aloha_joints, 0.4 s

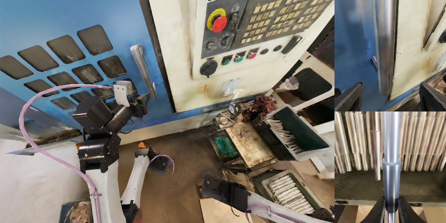R joints -86 135 84 -43 3 -41, 15 -599 105, -6 7 -100, -71 -70 0, 13. L joints 24 37 62 -46 27 2, 229 231 551, 95 -6 -32, -2 -99 13, 59. Camera 55 -6 890, 35 29 -89, 33 -93 -17
[0.424, 0.650, 1.089, -0.799, 0.463, 0.032, 0.66, -1.507, 2.356, 1.461, -0.751, 0.057, -0.715, 0.15]

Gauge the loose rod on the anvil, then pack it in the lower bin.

[0.424, 0.650, 1.089, -0.799, 0.463, 0.032, 0.67, -1.529, 2.360, 1.495, -0.749, 0.028, -0.693, 0.00]
